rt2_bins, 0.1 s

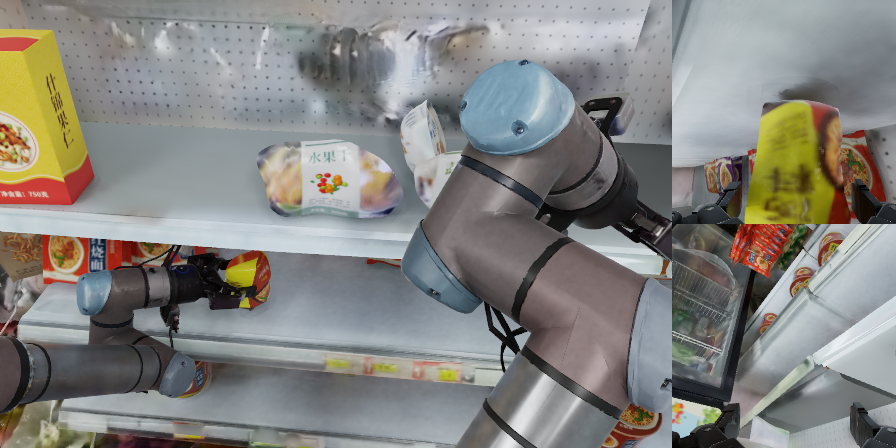R 343 -408 492, 56 -53 -64, 69 73 0, 88. L 536 204 86, 72 -62 -31, 66 75 4, 87. Camera -250 -248 877, 76 25 -59, 31 -95 0

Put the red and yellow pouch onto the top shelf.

0 128 128 128 128 128 128 0 128 128 128 128 128 128 118
